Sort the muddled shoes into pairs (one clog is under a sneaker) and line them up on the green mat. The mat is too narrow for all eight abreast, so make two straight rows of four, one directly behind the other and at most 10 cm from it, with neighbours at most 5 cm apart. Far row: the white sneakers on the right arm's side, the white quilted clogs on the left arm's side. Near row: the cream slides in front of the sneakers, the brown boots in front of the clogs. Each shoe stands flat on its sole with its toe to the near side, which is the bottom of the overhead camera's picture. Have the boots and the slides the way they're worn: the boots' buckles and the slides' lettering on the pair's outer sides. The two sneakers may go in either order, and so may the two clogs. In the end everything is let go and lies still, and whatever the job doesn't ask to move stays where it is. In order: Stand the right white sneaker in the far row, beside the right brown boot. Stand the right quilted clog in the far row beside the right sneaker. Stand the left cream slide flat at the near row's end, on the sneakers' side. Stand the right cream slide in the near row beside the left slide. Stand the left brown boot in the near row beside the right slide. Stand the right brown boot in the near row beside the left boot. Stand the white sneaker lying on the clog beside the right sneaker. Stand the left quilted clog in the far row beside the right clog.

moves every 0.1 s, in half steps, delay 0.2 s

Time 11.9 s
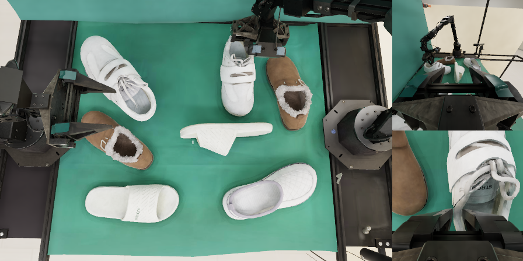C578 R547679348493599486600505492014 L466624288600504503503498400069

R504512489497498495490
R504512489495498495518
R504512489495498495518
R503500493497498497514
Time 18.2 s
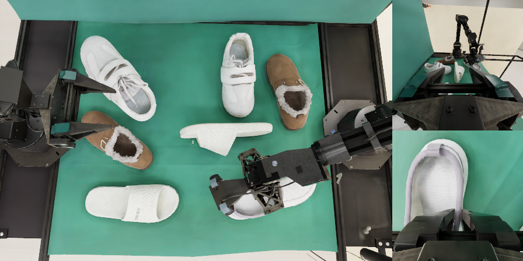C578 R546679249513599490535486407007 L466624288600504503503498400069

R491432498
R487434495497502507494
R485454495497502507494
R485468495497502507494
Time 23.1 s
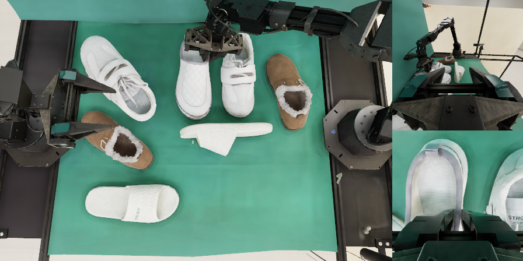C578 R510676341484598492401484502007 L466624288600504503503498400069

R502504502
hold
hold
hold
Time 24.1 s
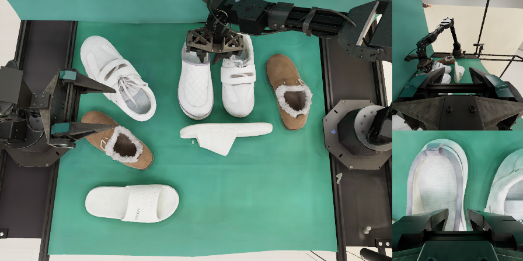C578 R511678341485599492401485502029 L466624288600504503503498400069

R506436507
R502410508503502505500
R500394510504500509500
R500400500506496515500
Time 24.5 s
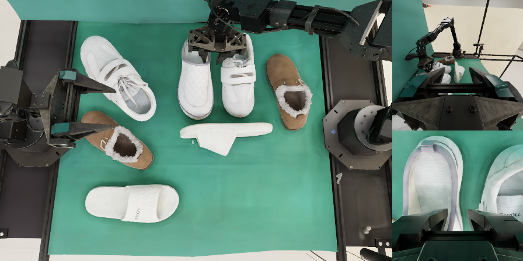C578 R513675340488599490401488502030 L466624288600504503503498400069

R500410490504494519500
R501430467507484531500
R505450450507478541500
R505466423516472554500
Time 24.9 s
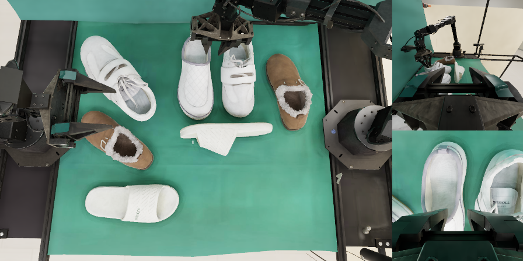C578 R513662340481598491402481498030 L466624288600504503503498400069

R504476401523466563500
R506482373538462569500
R513488360551462568500
R522494355565462559500
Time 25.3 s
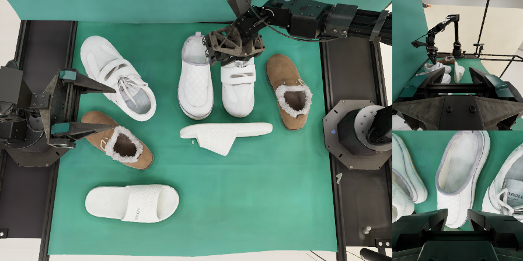C578 R516657326453588495415453475030 L466624288600504503503498400069

R529500360573464551500
R535502369580466537500
R537504375586466527500
R538508387588474515500
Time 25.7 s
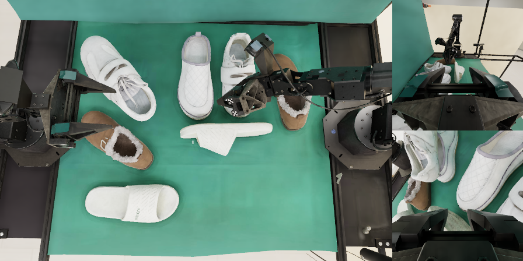C578 R520657300425565510446448434030 L466624288600504503503498400069

R537510393590478506500
R536522406587484496500
R534532416584488491500
R526552436570492490500
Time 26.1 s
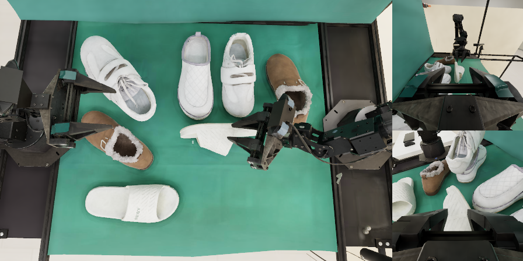C578 R525657279416547525466489407030 L466624288600504503503498400069

R515564449555496491500
R507580468536498496500
R501590479520498497500
R499580488508498500500
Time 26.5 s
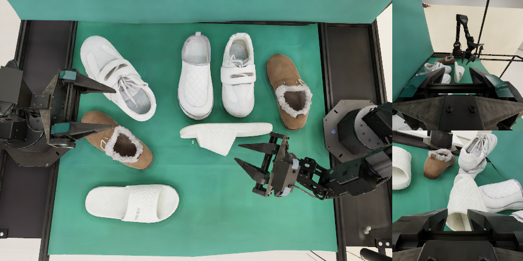C578 R530667269417539539471529409030 L466624288600504503503498400069

R498566492
R498538492
R498518492
R498506492
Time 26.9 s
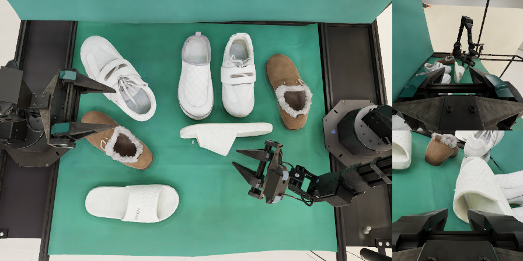C578 R530680268417538541472535411030 L466624288600504503503498400069

R498504492
R498504492
R498502492
R501502494
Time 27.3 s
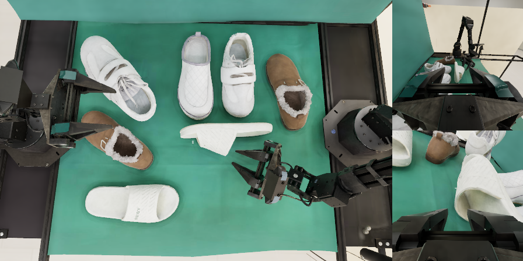C578 R530681268417538541472535411030 L466624288600504503503498400069

R501502496
hold
hold
hold
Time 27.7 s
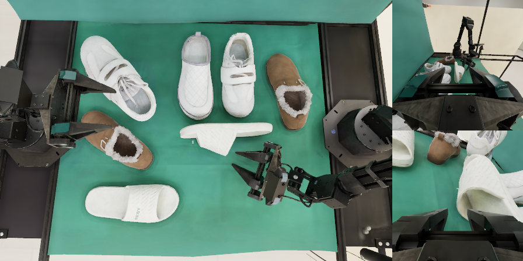C578 R530681267417537541472535411030 L466624288600504503503498400069

hold
R495502503
R489504505
R478508511
R469514517
R463518525
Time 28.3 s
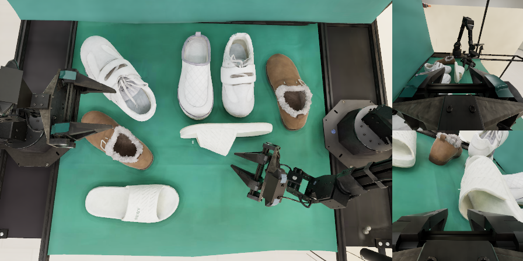C578 R529682266416537540473535410030 L466624288600504503503498400069

R461518525
R466514522
R473512518
R484508512
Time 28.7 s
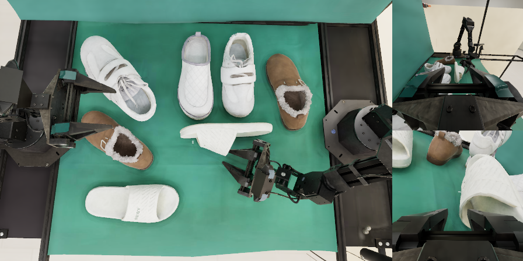C578 R523684269416537540473535410030 L466624288600504503503498400069

R492504508
R495500505
R497500507
R499500506500504498470
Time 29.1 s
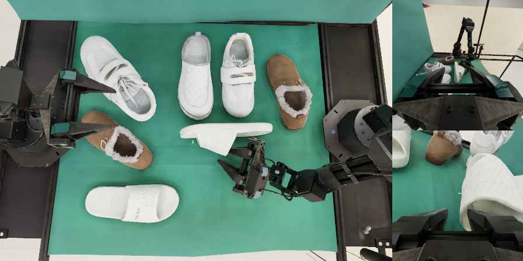C578 R521685270416537540473535410030 L466624288600504503503498400069

R499500506500504498470
R499498504500502500484
R498500502500500500495
hold
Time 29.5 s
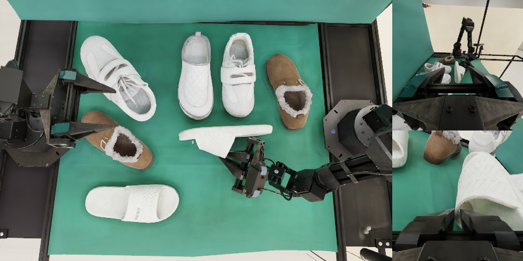C578 R520686271417538541472535411006 L466624288600504503503498400069

hold
R500490502
R500480502
R500458502
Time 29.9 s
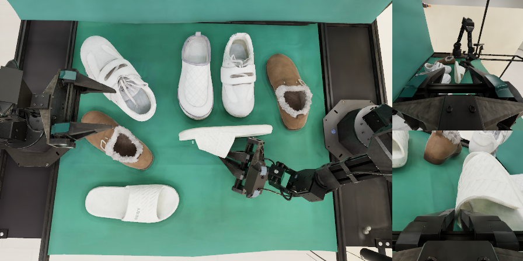C578 R520686271417538541472535411005 L466624288600504503503498400069

R498438500
R500436500
R505446503
R505466505
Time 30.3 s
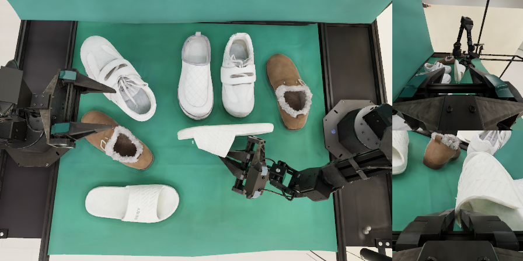C578 R520680271417538541473536411005 L466624288600504503503498400069

R505482503
R504490501
R504492501
R504492501
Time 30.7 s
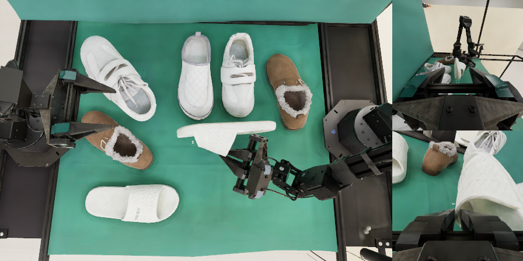C578 R520675271417538541472535411005 L466624288600504503503498400069

R504492501
R502494500
R502496500
hold
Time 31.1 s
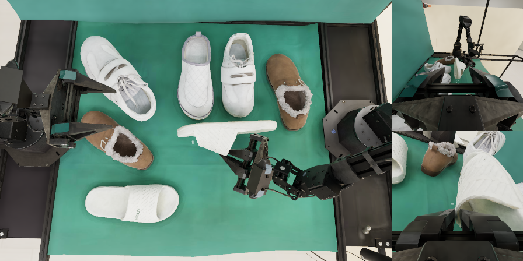C578 R520674271417538541472535411005 L466624288600504503503498400069

hold
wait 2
R505496497493496495496
R511492493486492493496
R521480485470482484496
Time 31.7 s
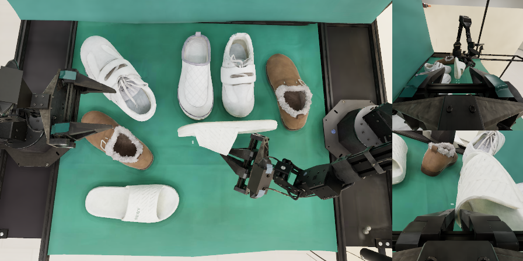C578 R521674271417538540472535410005 L466624288600504503503498400069

R531474476456474479496
R547462464445464474496
R560454456440456471496
R568450449441448468496
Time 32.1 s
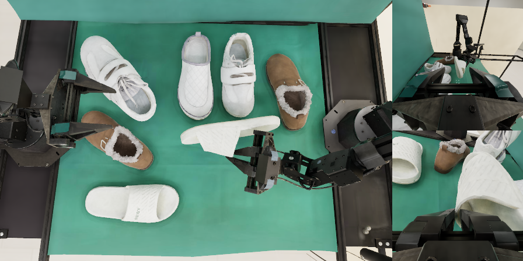C578 R525670268418553521486517402005 L466624288600504503503498400069

R574450446446444469496
R578462445453442466496
R578470439452442462496
R582494438457438448496
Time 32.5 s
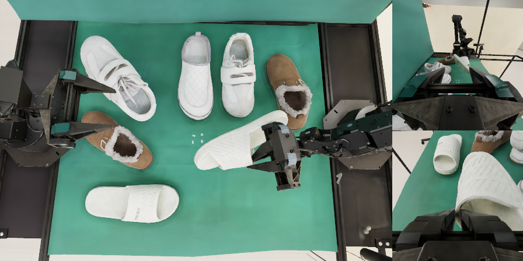C578 R536661261427566482513488402005 L466624288600504503503498400069

R578504439460432442496
R577520443460430431496
R576530448458430425496
R568530456461436427496
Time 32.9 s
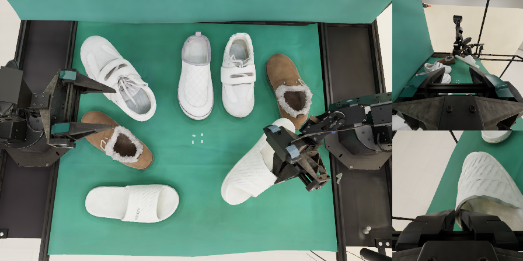C578 R554659251469572439541452422004 L466624288600504503503498400069

R558526460464442432496
R542524470469454444496
R535524473473460453496
R524526478480472468496
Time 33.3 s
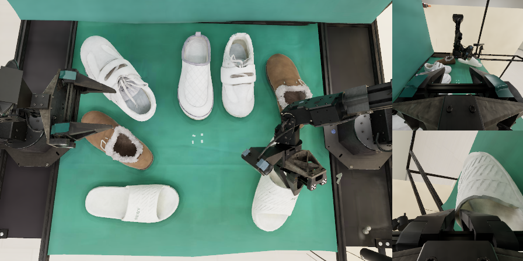C578 R566664245523559423537421451004 L466624288600504503503498400069

R514528482484480477496
R507528486491488486496
R502530489492494492496
R500524492495496495496
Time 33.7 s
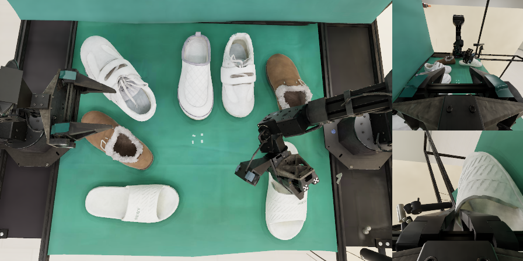C578 R570669242545546423528411463004 L466624288600504503503498400069

R496518493495498497496
R496510493
R498508492
R498508492
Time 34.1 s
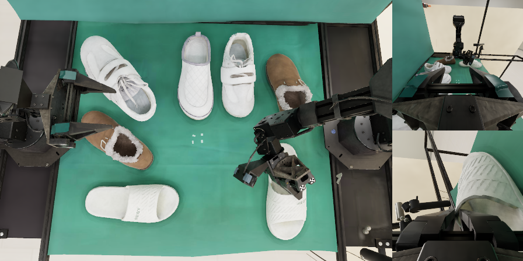C578 R570672242547544424527410465004 L466624288600504503503498400069

R498508492
R498508492
R498508492
R498508492
R498508492
R498506492498498498517 L502502516500494500500
R498506492498498498517 L505502532498488502500
R496502499495498497512 L507504566495474503500
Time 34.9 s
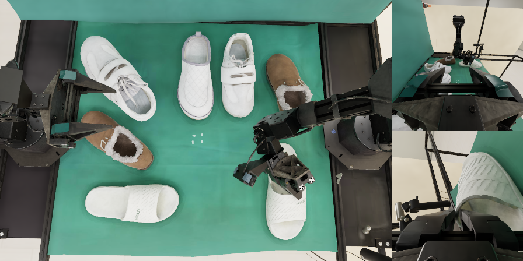C578 R570672242547544423527410465006 L466624288600504503503498400069

R489494507 L508506588493466506500
R481482523 L509512574488472511500
R474472539 L509516547481482517500
R473456545500502500500 L507526478479506523494
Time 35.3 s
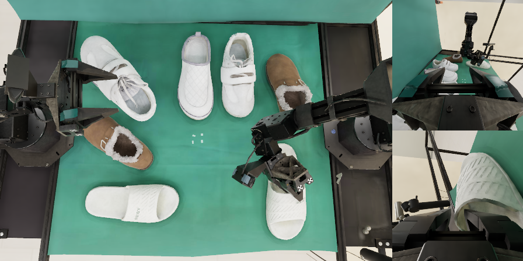C578 R570673242548543424527410466020 L466626297599507515516496401069

R475440545500500502500 L505530425475524526494
R491428541505494513500 L498532373478542528484
R505424540509490522500 L488528349480552527487
R522424552519480539500 L477534345483550533481
